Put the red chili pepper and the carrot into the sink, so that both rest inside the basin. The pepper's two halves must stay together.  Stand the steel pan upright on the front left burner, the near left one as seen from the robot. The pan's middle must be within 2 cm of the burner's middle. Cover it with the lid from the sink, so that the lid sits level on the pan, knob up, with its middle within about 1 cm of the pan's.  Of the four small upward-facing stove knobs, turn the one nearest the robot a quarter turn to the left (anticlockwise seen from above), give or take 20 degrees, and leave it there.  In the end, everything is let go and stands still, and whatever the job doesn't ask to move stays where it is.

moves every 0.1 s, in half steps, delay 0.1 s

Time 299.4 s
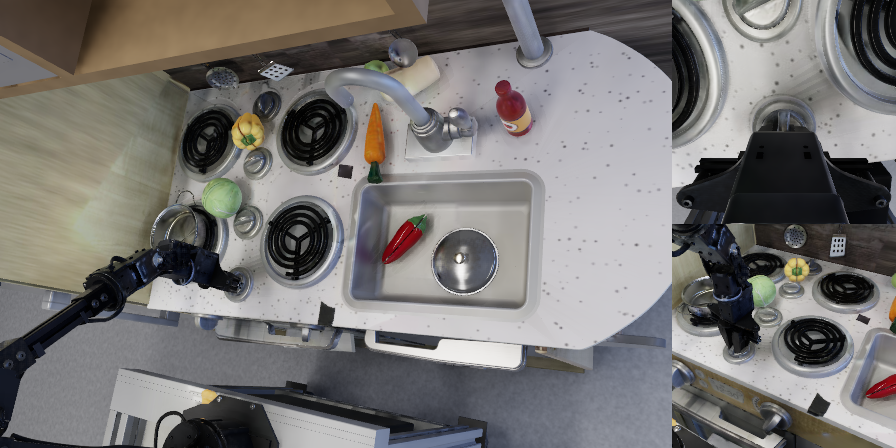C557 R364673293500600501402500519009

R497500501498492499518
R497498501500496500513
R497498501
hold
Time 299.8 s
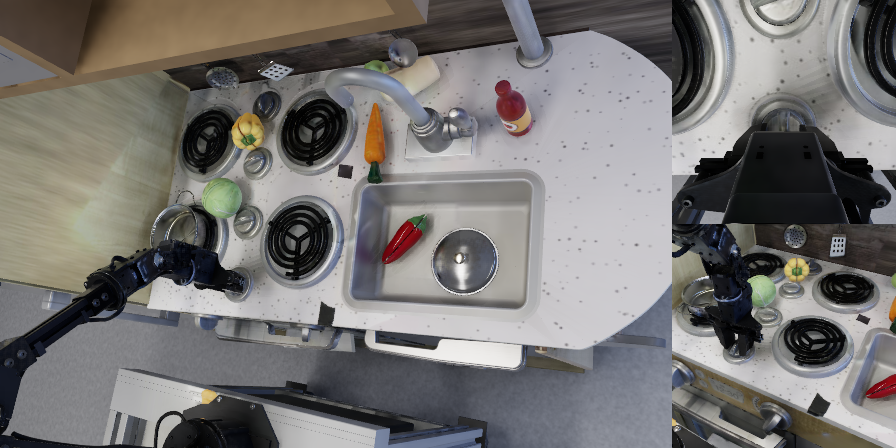C557 R364674293500600500401500516025

R499498504
hold
hold
hold
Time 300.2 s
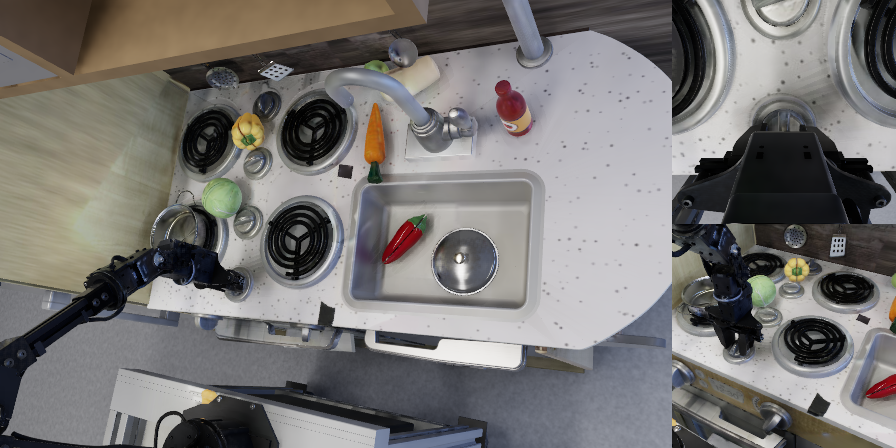C557 R364674293500600500401500515025

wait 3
R500476500
R501454503
R523448508
R546454508
R590476504503506499500
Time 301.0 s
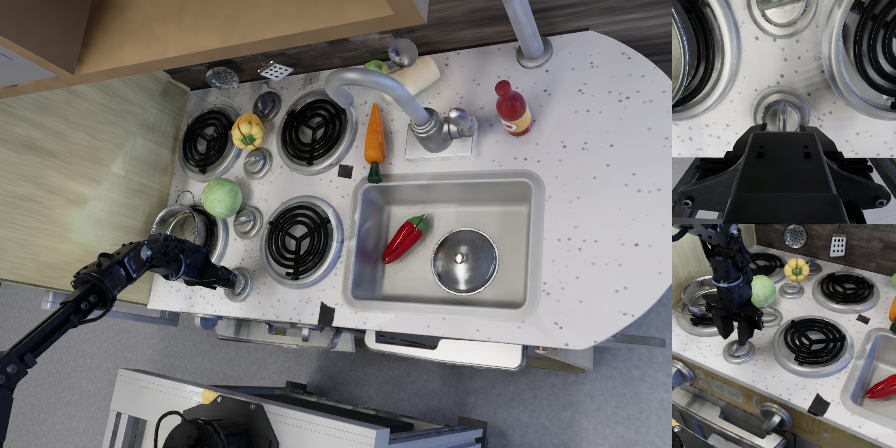C557 R366667293500600498401500513025

R621492504503508499500
R641504503503514499500
R644510502500516500500
R642516499498516499505
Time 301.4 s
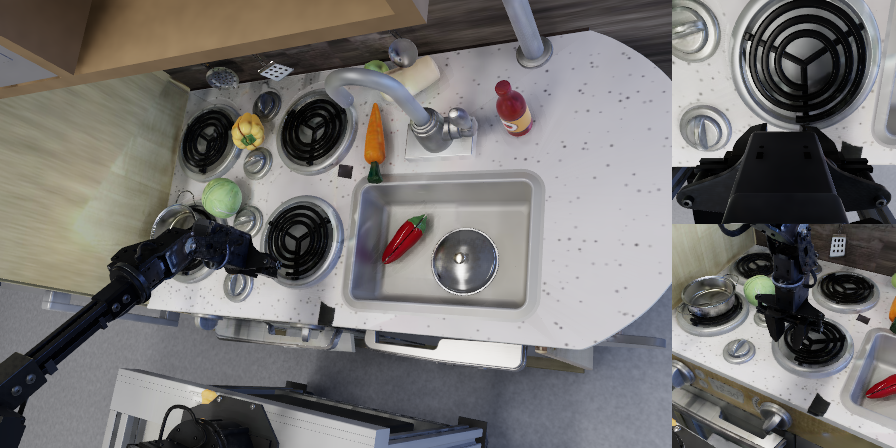C557 R389665295500600501401500516025

R642516499498516499505
R639516498497514501500
R639518496497514501500
R637524495498514499500
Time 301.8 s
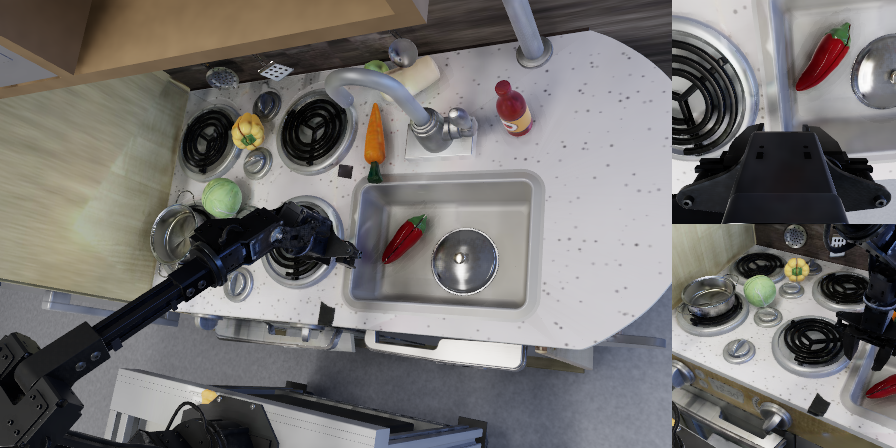C557 R421667297500600501403500524030

R637532495498512499500
R614554495497510501500
R595572495497508501500
R551568494
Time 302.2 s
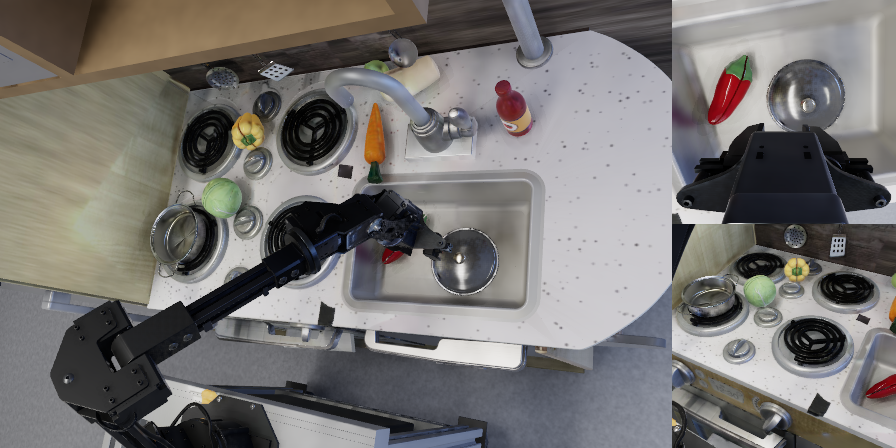C557 R445676298501600501405501530030

R517558493
R506530496
R505510498
R507500498
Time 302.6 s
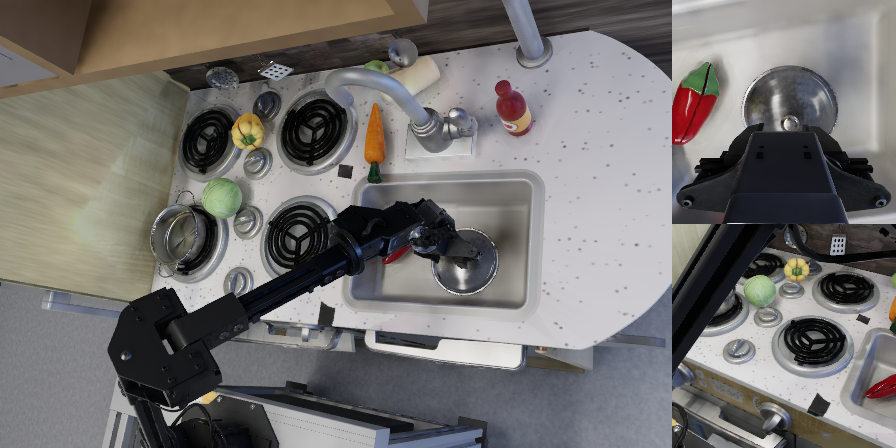C557 R446684297499600499405499531030

R504500499
R503502499
hold
hold
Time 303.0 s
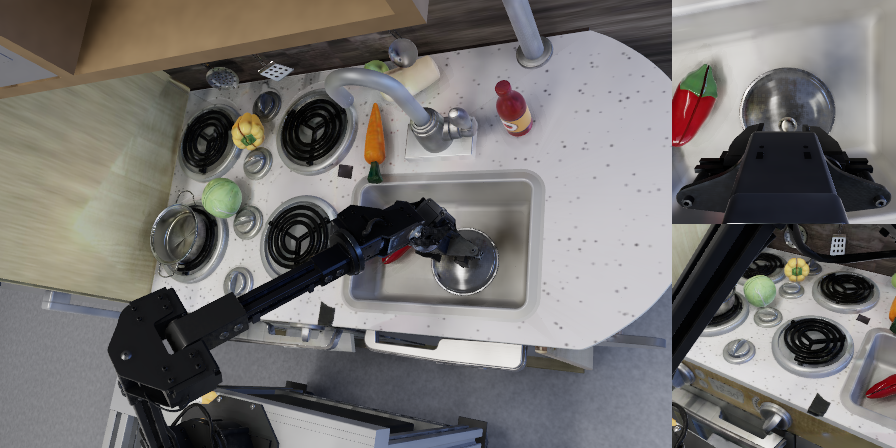C557 R447683297499600500405500530030

hold
R503516499
R501532498
R499534497
R501530498
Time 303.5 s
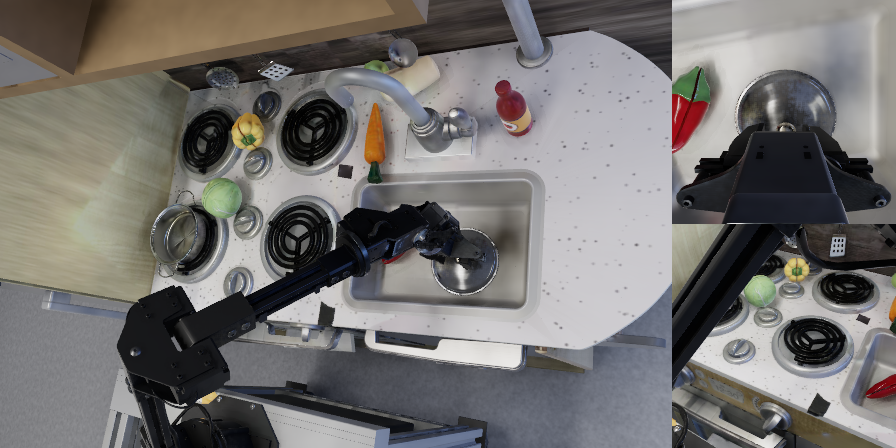C557 R447687296500600500405500531030

R500516500500500500477
R500506500500500500477
R500500500500500500488
R500500500500500500491
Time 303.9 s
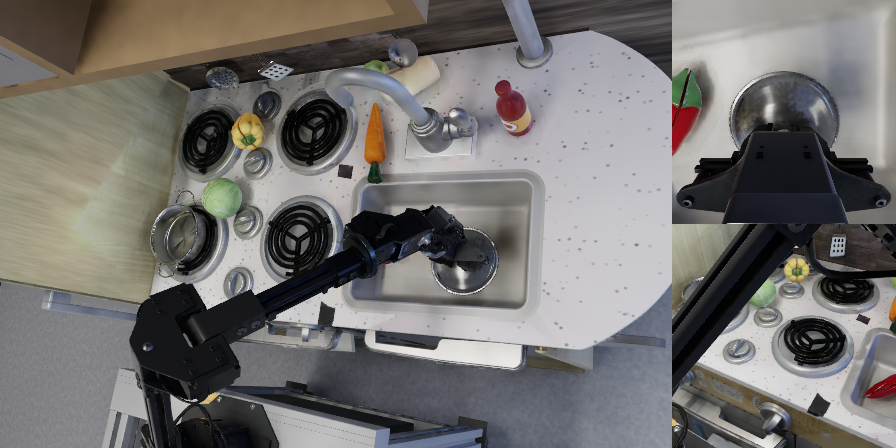C557 R447690296500600500405500531016

R499500502500500500491
R499500502500500500491
R498480499
R498460499
R498456499
R497450501
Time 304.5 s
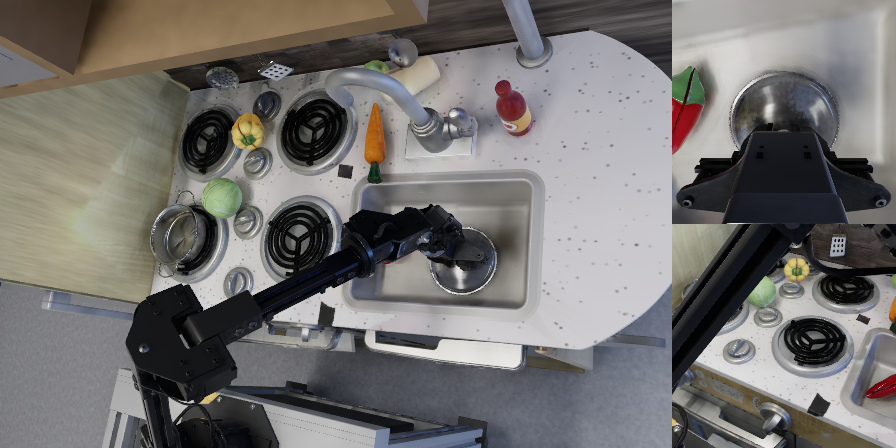C557 R447686296500600500405500531016

R498470499
R498486499
R498494499
R496494499
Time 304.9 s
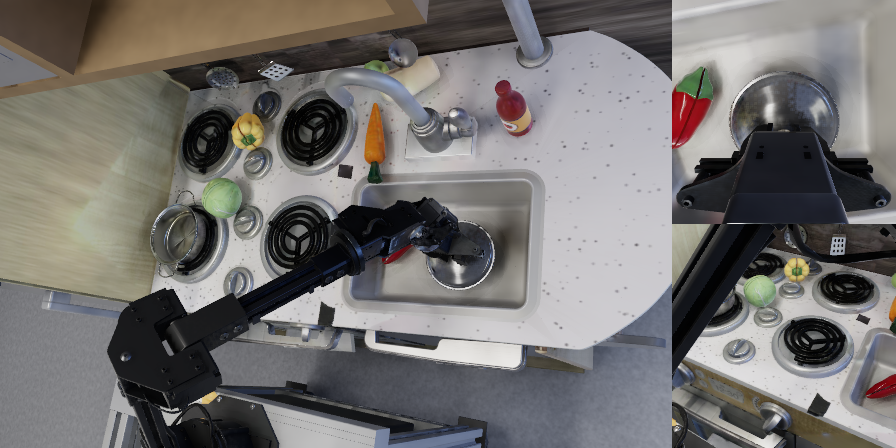C557 R448683297501600500405501531016

R496494499
R498494499
hold
hold
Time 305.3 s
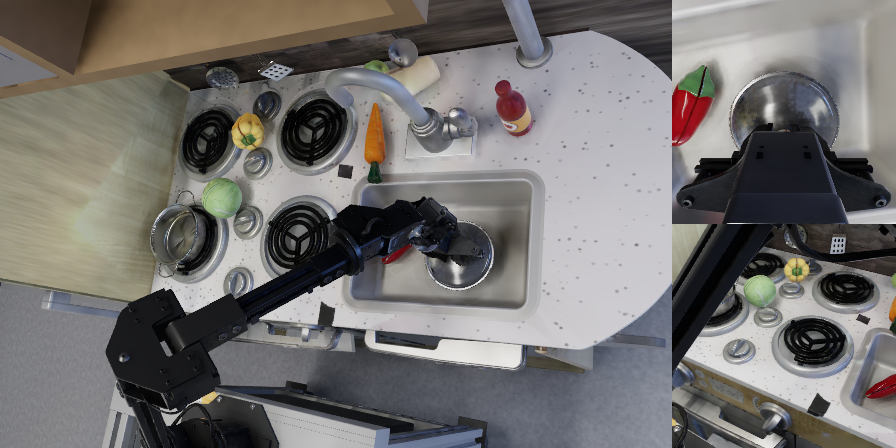C557 R448682297501600500405500531016

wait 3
R493482502
R486464504
R454442511
R422428517
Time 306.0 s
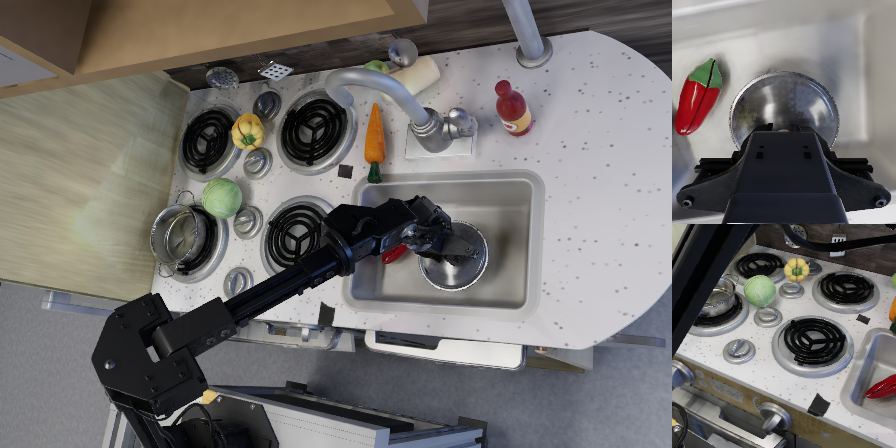C557 R446677296500600500405500531016

R388436530
R370452537
R361468534
R360472531
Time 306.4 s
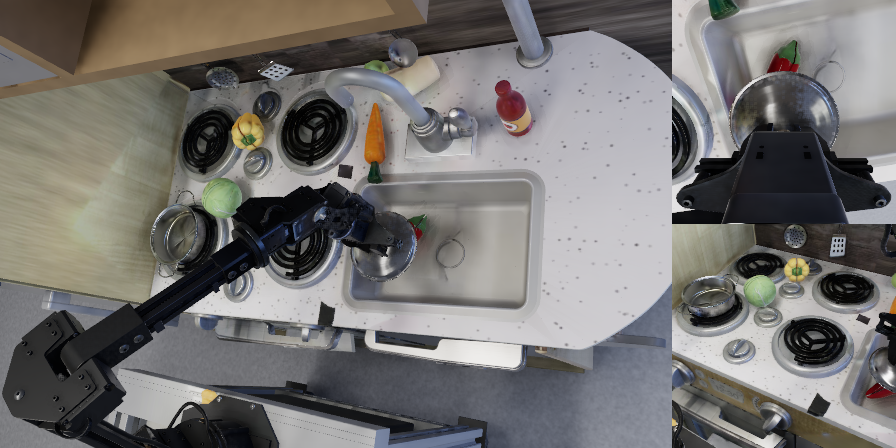C557 R420665300500600498405501532016

R359472527
R357472526504496499490
R357474528
R355474527
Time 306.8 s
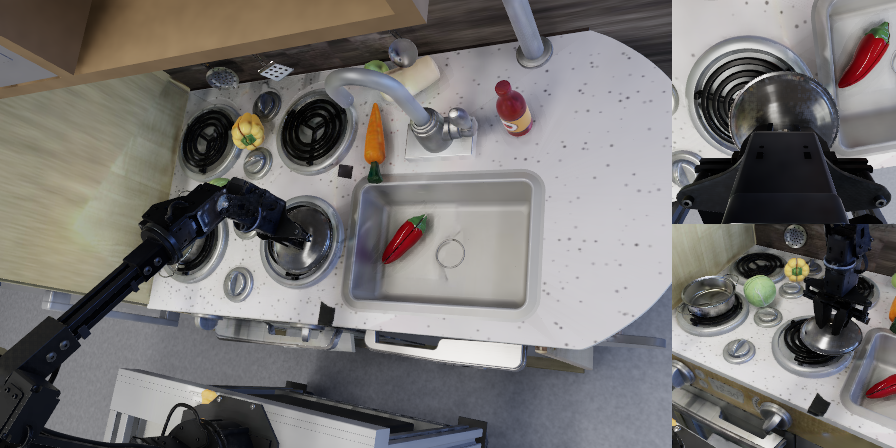C557 R393660305501600499405502532016

R354472529
R354472529
R355478527
R353482527504494501490
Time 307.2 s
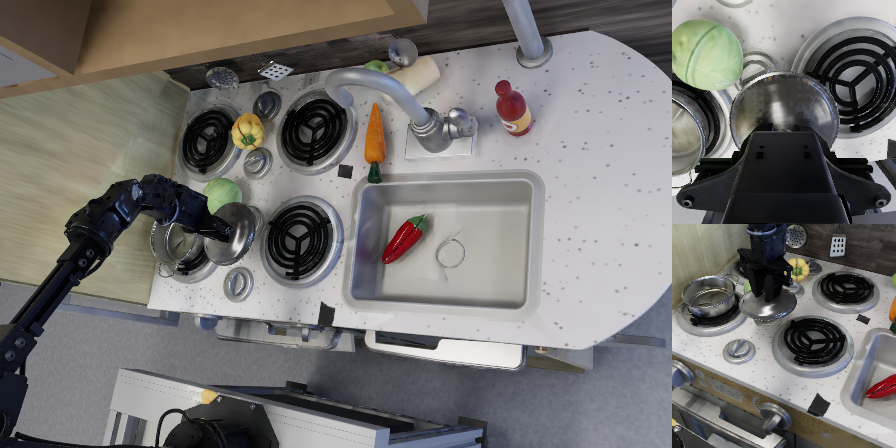C557 R369656309502600499405502532016

R364498520
R377510518
R422526511
R458540506
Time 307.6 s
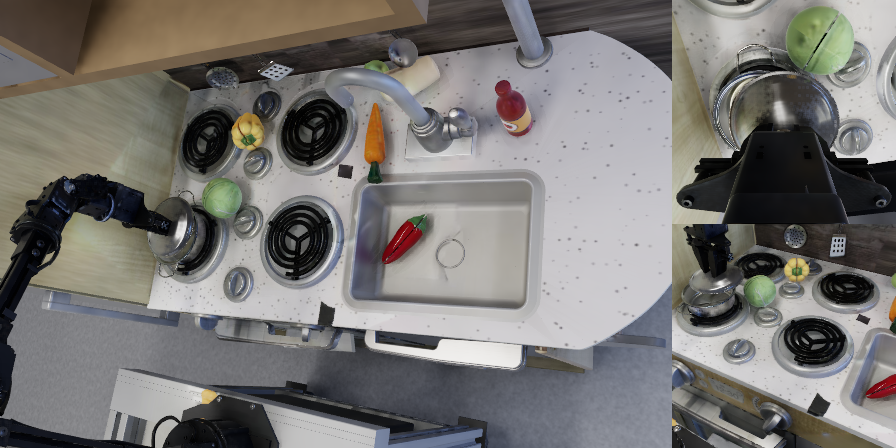C557 R343655313502600500404501529016

R480528502
R490514503
R492506504
R492506504
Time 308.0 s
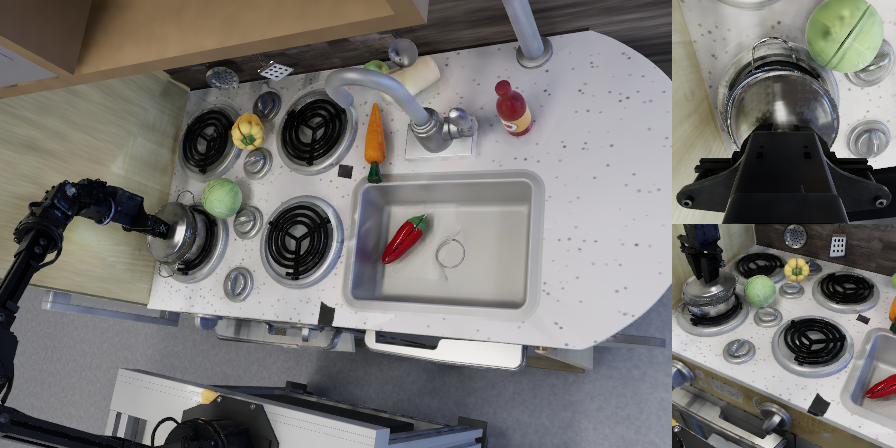C557 R342658313502600500404502530016

R490506503
R491506501
R493504502
R496504501
hold
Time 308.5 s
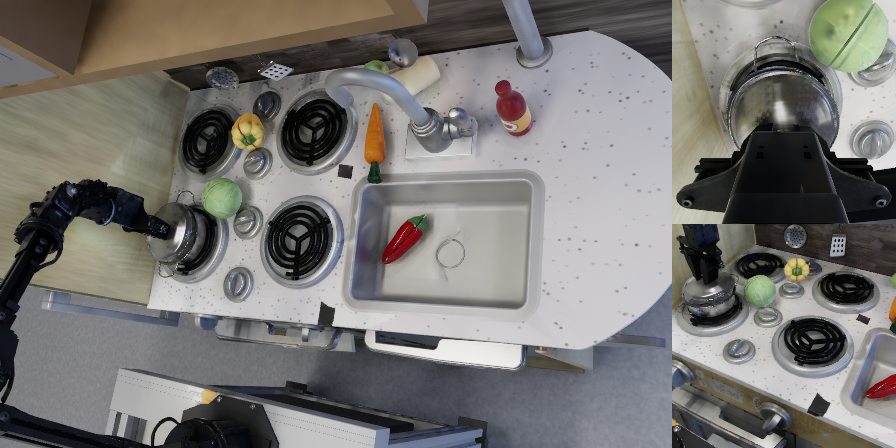C557 R341658313502600500405502530016

hold
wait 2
R501508498
R503516492
R503520491
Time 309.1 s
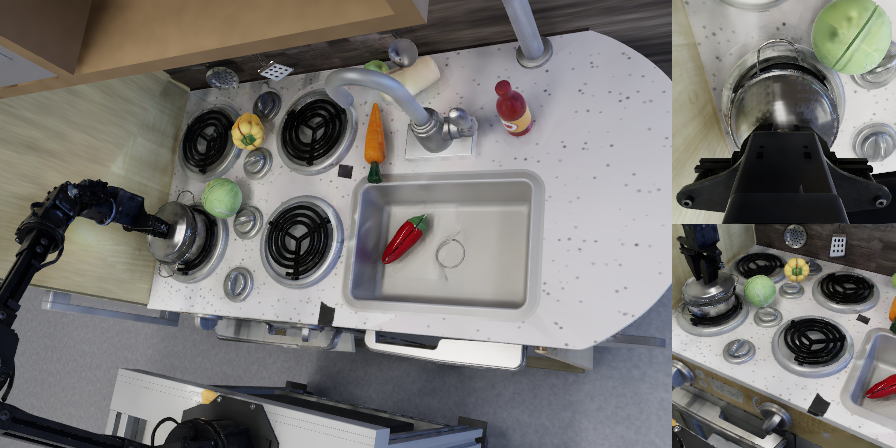C557 R341659314501600502405500530016

R503518492
R502510494498500499519
R502506494498500499519
R501504496498500499513
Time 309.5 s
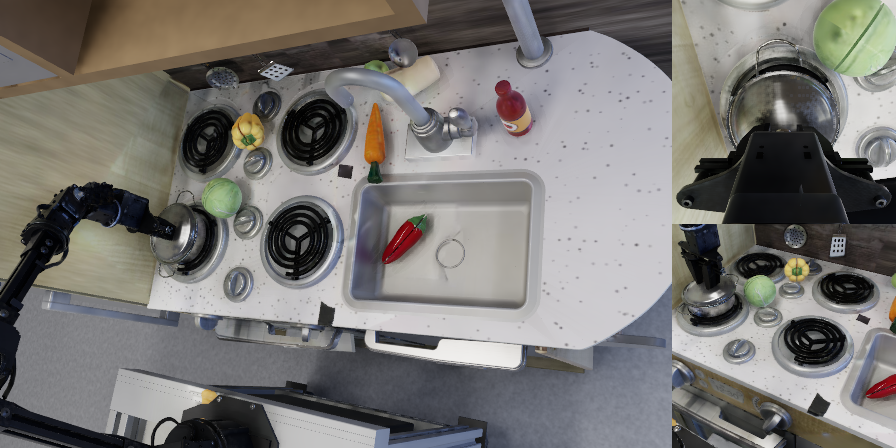C557 R341661314501600502405500530032

R502502494
R502504494
R502504494
R501502496
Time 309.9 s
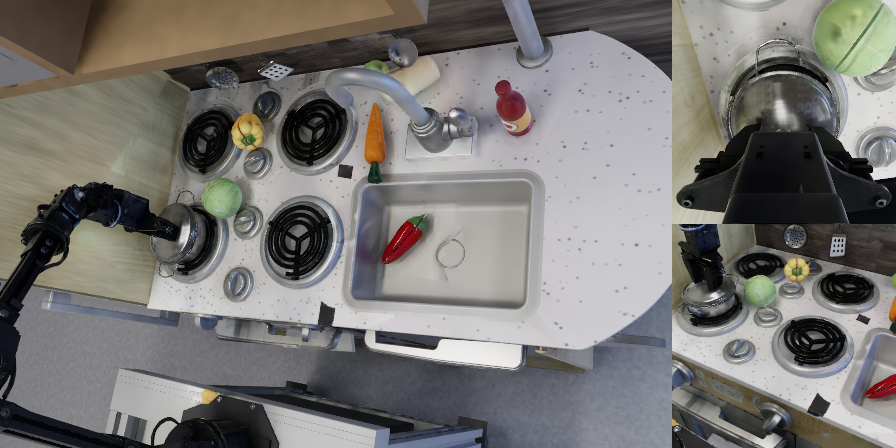C557 R341661313501600501405500530034

hold
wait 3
R500476500
R499452502
R520448509
